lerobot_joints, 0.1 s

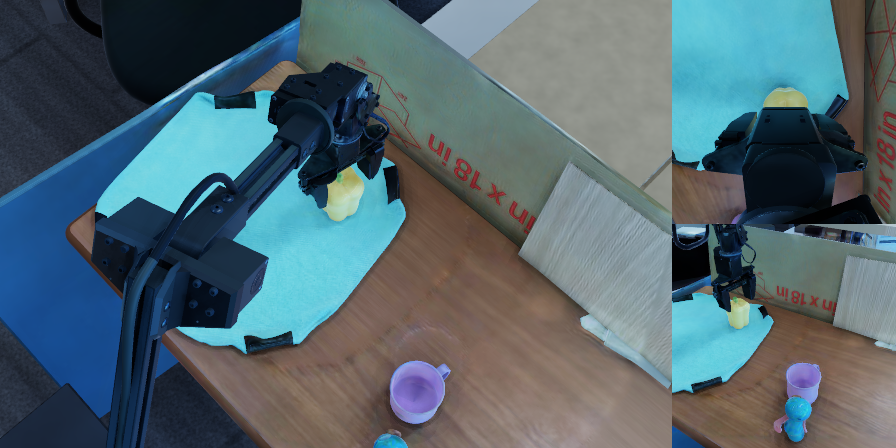R joints 20 30 -9 0 68 -62, 375 142 66, 1 1 -100, 99 -13 1, 52. Camera 53 -199 830, 33 35 -88, 74 -68 0
{"j1.pos": 20.4, "j2.pos": 29.9, "j3.pos": -8.6, "j4.pos": 0.4, "j5.pos": 67.7, "j6.pos": -62.2, "grip.pos": 100}

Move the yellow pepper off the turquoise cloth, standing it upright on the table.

{"j1.pos": 20.4, "j2.pos": 30.6, "j3.pos": -7.6, "j4.pos": 0.4, "j5.pos": 65.9, "j6.pos": -61.9, "grip.pos": 100}
